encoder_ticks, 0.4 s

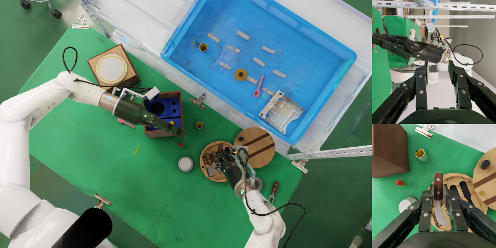R joints 104 -40 -80 63 -68 -62 64, 503 -179 145, 30 53 -79, 56 -78 -30, 15. L joints -79 48 68 -54 13 68 -66, 453 -32 329, 23 -97 -1, 0 -1 100, 34. Camera 329 -141 1539, 13 10 -99, 60 -80 0
3233,1596,1136,2769,1272,1338,2780,15,1150,2591,2821,1435,2192,2825,1297,34

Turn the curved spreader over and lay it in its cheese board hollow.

3255,1530,1069,2802,1119,1383,2769,0,1150,2591,2821,1435,2192,2825,1297,34
